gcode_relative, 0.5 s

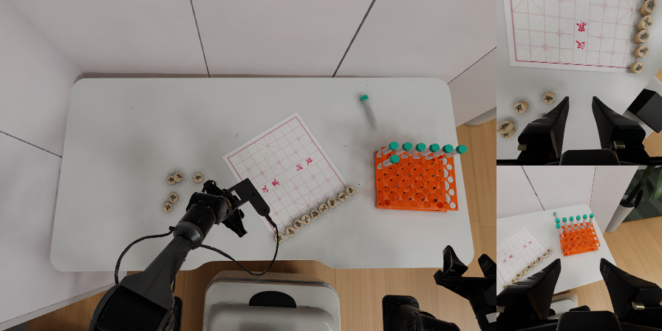R 164 -351 272, 72 -17 -67, -24 -97 -2, 67. L 283 133 69, 7 -20 -98, -82 -57 5, 39. Camera 210 92 938, 22 0 -98, -1 -100 0

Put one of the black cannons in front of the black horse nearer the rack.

T1 G91 G1 X0.0 Y0.0 Z0.0 A0.0 B0.0 C0.0 S67.8
T2 G91 G1 X20.0 Y121.9 Z-6.9 A-3.3 B-3.5 C9.4 S39.4
